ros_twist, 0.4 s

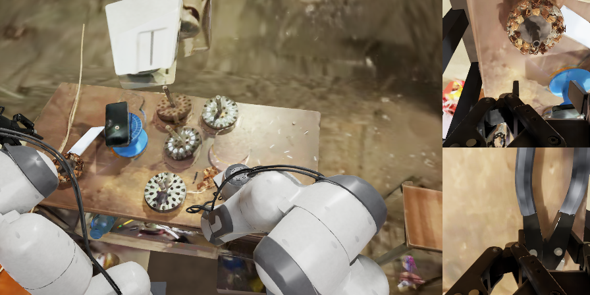R 284 -70 22, -3 1 -100, -97 25 3, 50. L 476 570 202, -5 -45 -89, 100 -9 -1, 60. Camera -34 -38 1170, 45 1 -89, -2 -100 -2

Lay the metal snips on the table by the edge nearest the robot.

right_twist: {linear: {x: 0.001, y: 0.000, z: -0.001}, angular: {x: 0.01, y: 0.00, z: 0.00}}
right_gripper: {position: 0.009}
left_twist: {linear: {x: 0.000, y: 0.000, z: 0.000}, angular: {x: 0.00, y: 0.00, z: 0.00}}
left_gripper: {position: 0.060}
